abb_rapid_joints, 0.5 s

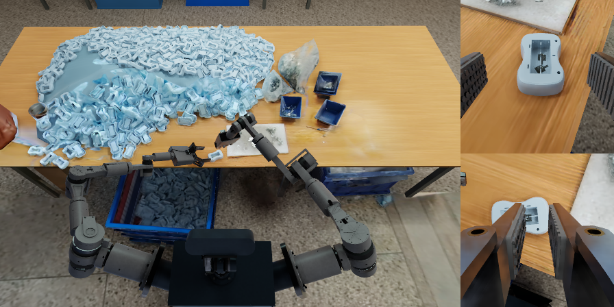R joints -24 99 73 -50 28 81 21, 612 30 106, 31 22 -92, 35 -93 -11, 17. L joints 26 59 1 -78 -30 -5 -48, 591 111 58, 38 -76 -53, -89 -45 0, 71. Camera -155 -27 1306, 52 1 -86, 1 -100 0
T_ROB_R: MoveAbsJ [-24.1,99.3,72.7,-50.2,27.6,81.2,20.8], vmax, fine, tool0;
T_ROB_R: g_MoveTo 17.0;
T_ROB_L: MoveAbsJ [26.2,58.6,1.3,-77.6,-29.8,-5.4,-47.8], vmax, fine, tool0;
T_ROB_L: g_MoveTo 71.4;

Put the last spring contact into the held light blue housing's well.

Stop;
